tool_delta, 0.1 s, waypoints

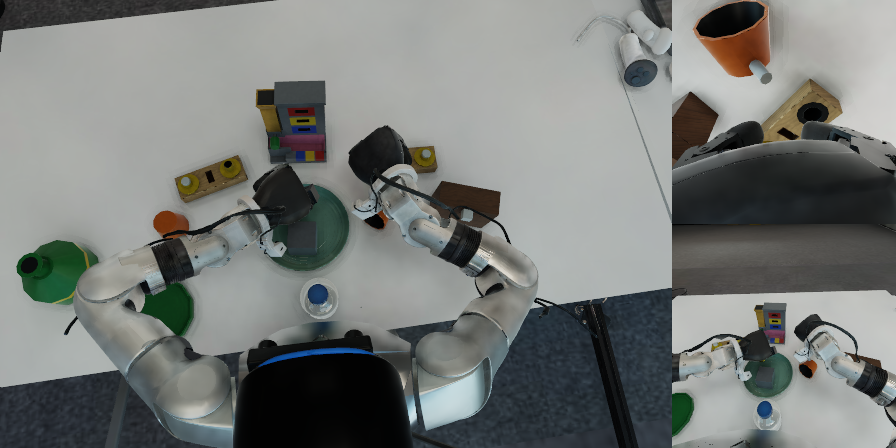R 86 631 295, 26 94 21, -69 3 72, 28, tips -23 63 122, -23 105 122, -53 48 55. L -94 659 248, -13 94 31, 95 3 31, 17, tips 23 69 120, 27 102 117, 58 47 55. Camera 725, 0 96 29, 100 0 0

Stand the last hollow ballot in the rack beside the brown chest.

R495501495498498502507t500501500i500498500 L494512507498504498489i500501500
